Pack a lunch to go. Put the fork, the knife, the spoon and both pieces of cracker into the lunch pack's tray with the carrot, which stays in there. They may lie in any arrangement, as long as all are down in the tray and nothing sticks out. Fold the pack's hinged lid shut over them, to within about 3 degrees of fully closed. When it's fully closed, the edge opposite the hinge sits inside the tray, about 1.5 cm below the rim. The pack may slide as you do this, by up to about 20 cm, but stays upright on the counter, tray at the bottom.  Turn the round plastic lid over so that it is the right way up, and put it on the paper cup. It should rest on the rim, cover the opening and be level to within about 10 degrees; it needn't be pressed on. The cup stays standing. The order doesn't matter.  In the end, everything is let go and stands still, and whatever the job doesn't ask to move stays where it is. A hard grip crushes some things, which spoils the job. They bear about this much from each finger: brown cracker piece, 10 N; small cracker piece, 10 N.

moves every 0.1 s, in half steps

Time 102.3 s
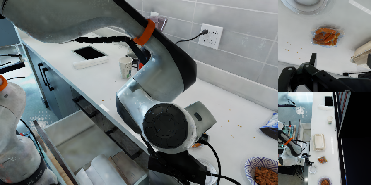C536 R536618348535573559409510541089e423499328

R538518420534534487500
R533514447525522491500
R533516451522518490500
R535516457521516490500
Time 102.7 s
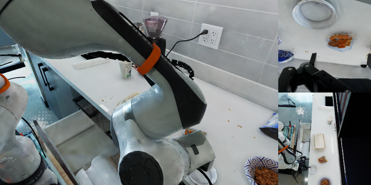C536 R539621338547564561418506557089e426500326

R537514456521516490500
R532510465517510491500
R533508467514508489500
R536504473512506490500
